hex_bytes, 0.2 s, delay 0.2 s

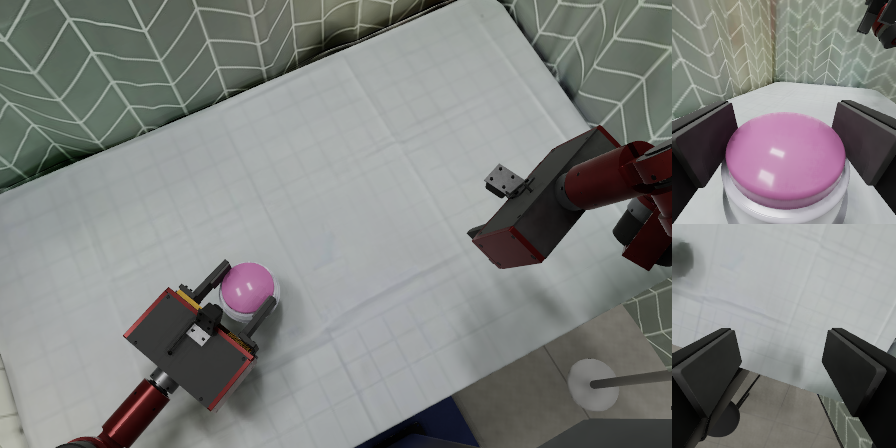R 197 638 228, -19 97 17, 68 1 74, 61. L -124 754 165, 61 7 79, 79 1 -61, 70. Camera 858, 0 95 32, 100 0 0

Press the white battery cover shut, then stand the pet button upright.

8008008008008008003717668038108008008009E7
